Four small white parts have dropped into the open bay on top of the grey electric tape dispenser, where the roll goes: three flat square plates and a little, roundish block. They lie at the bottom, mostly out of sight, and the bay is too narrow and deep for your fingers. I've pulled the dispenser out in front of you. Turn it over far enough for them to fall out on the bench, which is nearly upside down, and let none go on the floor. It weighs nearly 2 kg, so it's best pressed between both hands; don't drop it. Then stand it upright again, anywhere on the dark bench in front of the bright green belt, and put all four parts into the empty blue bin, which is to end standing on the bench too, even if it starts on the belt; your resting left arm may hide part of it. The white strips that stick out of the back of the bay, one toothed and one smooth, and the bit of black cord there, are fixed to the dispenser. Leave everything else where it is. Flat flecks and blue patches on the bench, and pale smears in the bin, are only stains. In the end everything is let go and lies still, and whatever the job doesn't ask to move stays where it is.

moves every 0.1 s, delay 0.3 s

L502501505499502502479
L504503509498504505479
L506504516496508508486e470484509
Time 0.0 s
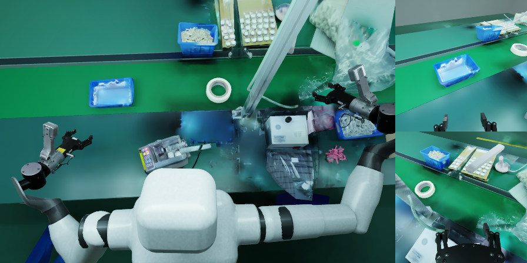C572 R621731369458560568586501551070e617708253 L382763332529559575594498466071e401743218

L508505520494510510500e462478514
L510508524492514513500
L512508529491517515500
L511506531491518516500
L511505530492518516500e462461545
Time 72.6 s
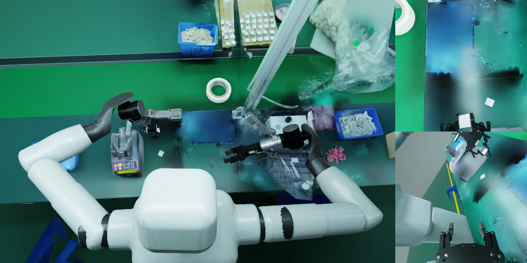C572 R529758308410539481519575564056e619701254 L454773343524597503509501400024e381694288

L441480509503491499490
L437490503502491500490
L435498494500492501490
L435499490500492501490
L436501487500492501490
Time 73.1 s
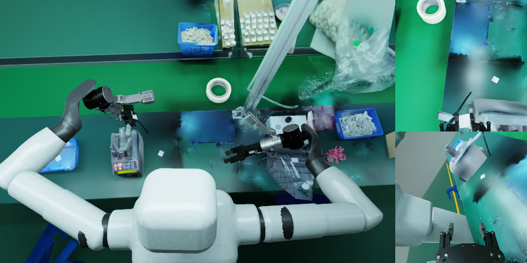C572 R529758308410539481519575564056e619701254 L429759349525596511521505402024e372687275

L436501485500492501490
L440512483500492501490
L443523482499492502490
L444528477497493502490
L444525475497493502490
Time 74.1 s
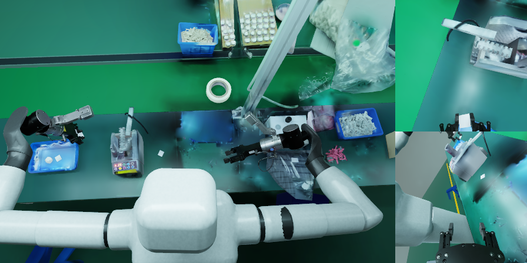C572 R529758308410539481519575564056e619701254 L372772330518598513543504410023e364686245

L450520467498488504490
L471532478494489506490
L488542490492490507490
L501537497493494504490
L500527496494495503490
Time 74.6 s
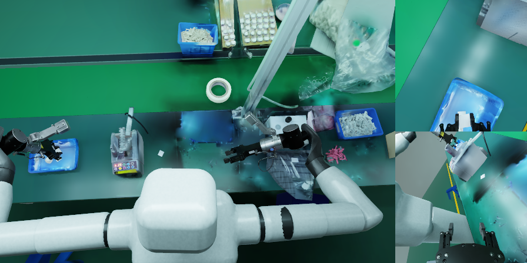C572 R529758308410539481519575564056e619701254 L348782315508599510558504419023e364686239

L499513498497497502515
L501505499499500501515
L500501499500500500512
L500500499
hold
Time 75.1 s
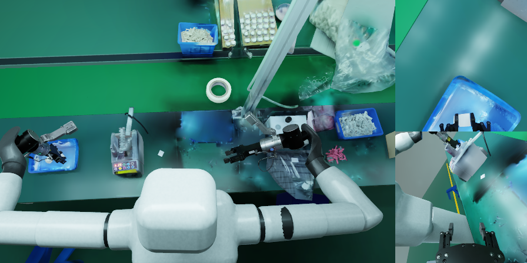C572 R529758308410539481519575564056e619701254 L348793315503600503564500423035e364687246

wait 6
L500487500500500500507
L500473500500500500507
L508458507502502500500
L517451511504504500500
L538464520508509500500
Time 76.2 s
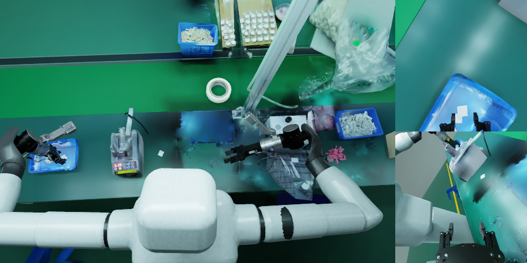C572 R529758308410539481519575564056e619701254 L348789313503600501564499423043e364687244

L555481526510513500500
L564486525508517500500
L562482524507517500500
L562477525505518499500
L561475524503518499500
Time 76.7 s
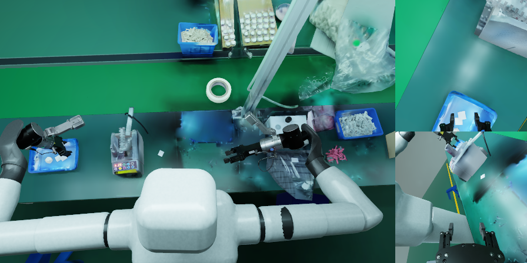C572 R529758308410539481519575564056e619701254 L367774322504599511550508414043e364685240

L561472523502518500500
L561471521501519500500
L563475519500519500500
L564480516500519501500e510507544
L567488508499520501500e513508544
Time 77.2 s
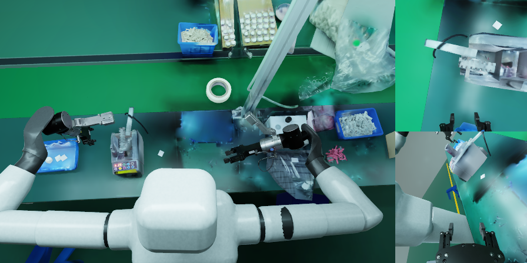C572 R529758308410539481519575564056e619701254 L397762333509599513521511403043e364686251

L570496500498519500500
L569502492497519501500
L568504487498519502500
L562515481497521502500
L556525477497523502500
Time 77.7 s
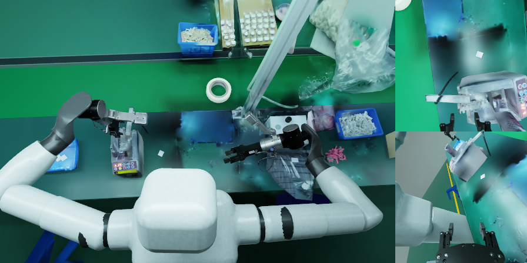C572 R529758308410539481519575564056e619701254 L429757336510599506489508401043e370688272

L543542475497523502500e524504531
L534552474497523502500e523506527
L521549476498519503500
L516543480498516502500
L510533484498512501500
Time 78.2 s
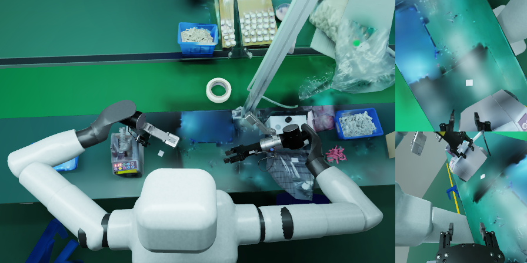C572 R529758308410539481519575564056e619701254 L454773326508600499452503412043e380691288

L506525488499509501500e510501510
L503513494500505501500e506496507
L500504499
L500500502
hold
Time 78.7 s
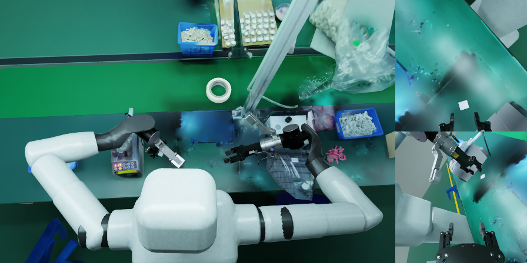C572 R529758308410539481519575564056e619701254 L459788319505600495436500423043e386695294

hold
L501499502
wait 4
L500507501500498500500
L500514501500497500500
L500522498
L500526497499498500500
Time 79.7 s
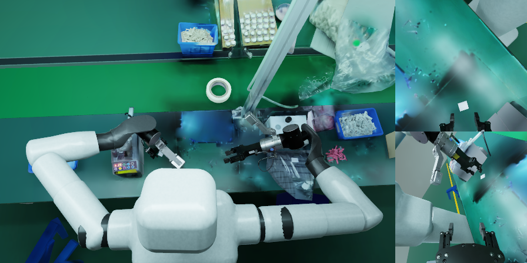C572 R529758308410539481519575564056e619701254 L459788320505600496437500423043e387695295

L499522497
L499517497
L500512498e504500503
L500509497e503499503
L498506497
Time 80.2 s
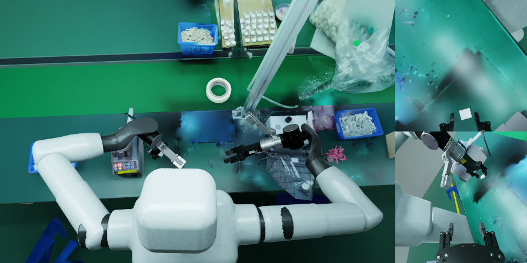C572 R529758308410539481519575564056e619701254 L459798320505600497439500421043e388699295

L497505496
L497505496499500501470
L497504496499500501470
L498504497499500500478
L498502496499500500491
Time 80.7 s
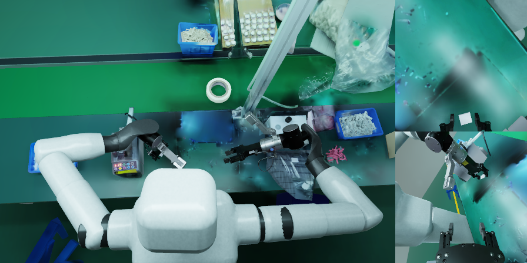C572 R529758308410539481519575564056e619701254 L459800320505600496439500421036e389699296

L498501497499500500491
L498501497499500500491
L499501497
L499502497
L499502497
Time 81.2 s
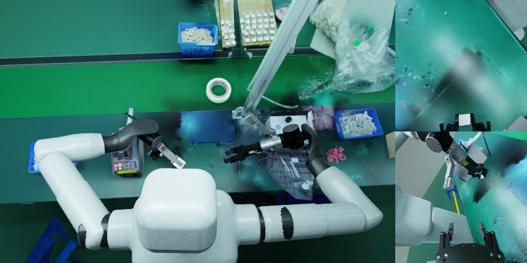C572 R529758308410539481519575564056e619701254 L459800320505600496439500421024e389699296

L499501497
L499501497
L499501497
L499501498
L499501498
L499501498
L499501498
L499501498
L500501498
L500501498
L499501498
L499501498
L501489501
L502477503501500500490
L497458519504496498490
L490448530505492497490
L484444538506489496490
L483445538506488496490
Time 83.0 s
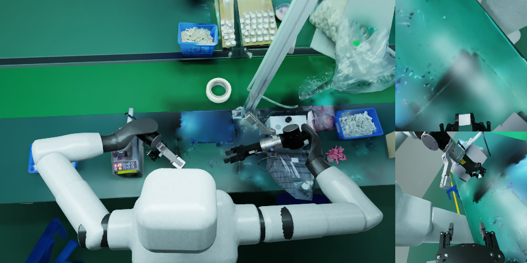C572 R529758308410539481519575564056e619701254 L458793320506600495440499420024e387695294

L484444538507489496490
L486443537508489496490
L475451538507488496490
L464460539506487496490e486482481
L452475534504485497490e485487478
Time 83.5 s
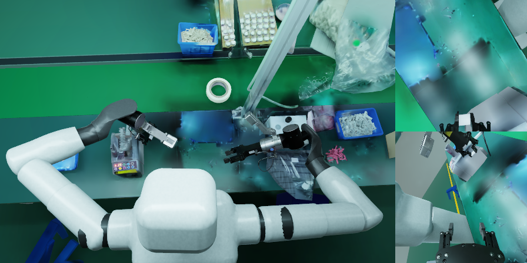C572 R529758308410539481519575564056e619701254 L449767335512599504457509410024e379686286

L444484530504485499490
L440494513501484499490
L438498499500484498490
L438503491500484498490
L438505490501484498490
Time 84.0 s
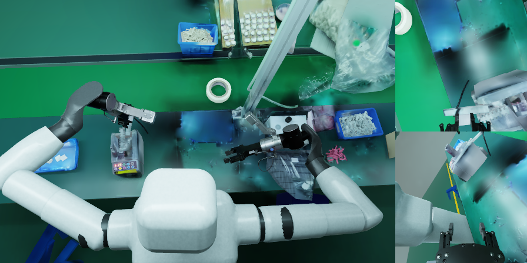C572 R529758308410539481519575564056e619701254 L426757348514598512481515403024e372681274

L441511485500484499490
L444517480499484499490
L446521477498484499490
L446521476498484499490
L446520475497485499490
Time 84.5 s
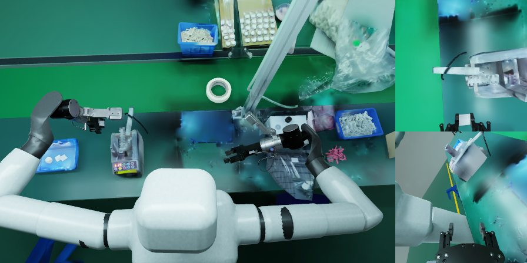C572 R529758308410539481519575564056e619701254 L397762340513598514508513401023e365684256

L446519474496485499490
L446518473496485499490
L447517471496485499490
L452520472497483500490
L456522474497482501490
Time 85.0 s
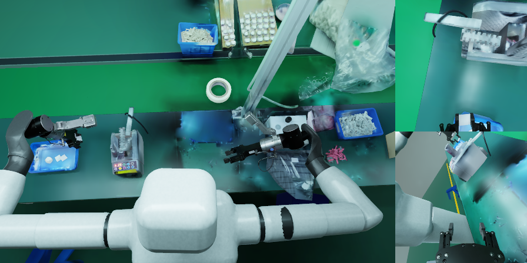C572 R529758308410539481519575564056e619701254 L370772326512599511534506406023e363685242

L473532484496484503490
L488540495495485505490
L499534500495491504490
L499525500496495504490
L499512502499498502515
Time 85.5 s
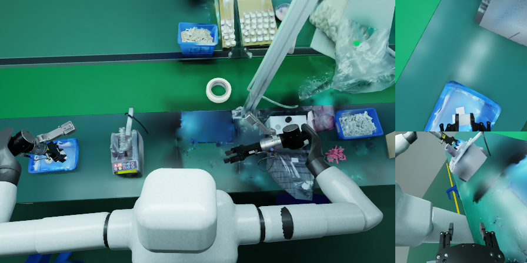C572 R529758308410539481519575564056e619701254 L354787315507600507560502420023e364686239

L500503502500500501515
L499498503501500500512
L499498504
L500498504
L500498503
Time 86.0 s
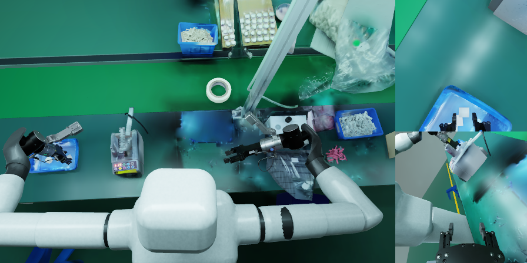C572 R529758308410539481519575564056e619701254 L354793314504600503564500423037e363686245

L500498503
L500499503
L500499502
hold
hold
hold
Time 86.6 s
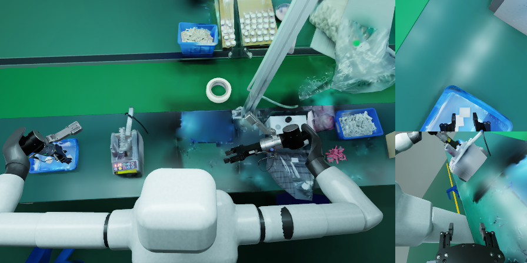C572 R529758308410539481519575564056e619701254 L354793315504600504564501423037e363686245

hold
L500491500500500500506
L500482500500500500506
L501468501500500500505
L501458501
L501453503
L501453502
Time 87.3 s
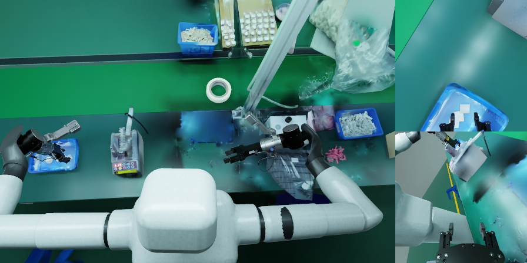C572 R529758308410539481519575564056e619701254 L354786314503600503563500423043e363686242

L501463502
L501472503
L501486501
L501495501
hold
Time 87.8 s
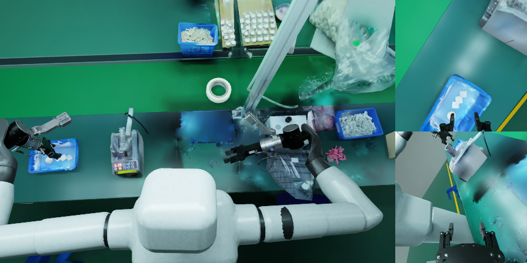C572 R529758308410539481519575564056e619701254 L354768315503600503563500423043e364686236

hold
hold
hold
hold
hold
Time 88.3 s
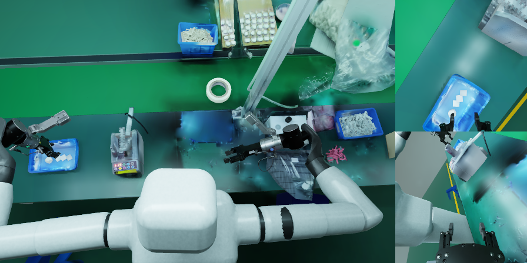C572 R529758308410539481519575564056e619701254 L354765315503600504563501423043e364686236

hold
hold
hold
hold
hold
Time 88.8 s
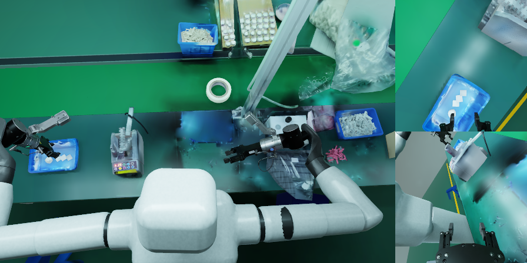C572 R529758308410539481519575564056e619701254 L354765315503600504563501423043e364686235

hold
hold
hold
hold
